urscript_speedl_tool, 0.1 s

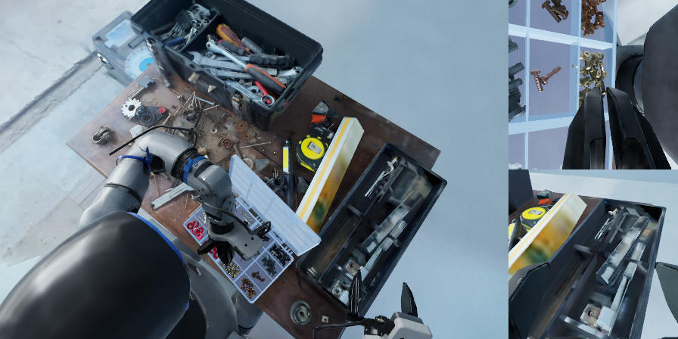R 234 537 -35, 25 27 93, 96 4 -27, 82. L -59 639 3, 5 76 -65, -59 -50 -63, 4. Camera 680, 0 95 32, 100 0 0

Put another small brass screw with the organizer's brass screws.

speedl(in_tool([0.000, 0.000, 0.000, 0.00, 0.00, 0.00]), a=5) # right
rq_move(0) # right
speedl(in_tool([0.002, -0.001, 0.021, -0.06, -0.04, 0.01]), a=5) # left
rq_move(255) # left
